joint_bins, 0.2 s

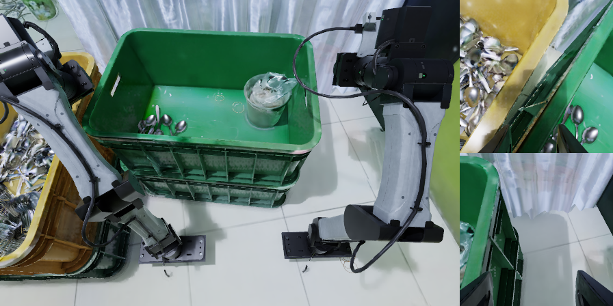R joints -4 81 117 -75 0 0, 330 -253 522, 78 -6 -62, -8 -100 0, 59. L joints 33 99 141 -94 12 -5, 313 389 502, 63 16 -76, 48 -85 22, 33. Camera -120 33 941, 48 0 -87, -3 -100 -2

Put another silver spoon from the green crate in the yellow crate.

128 128 128 128 128 128 156 94 121 111 131 116 136 103
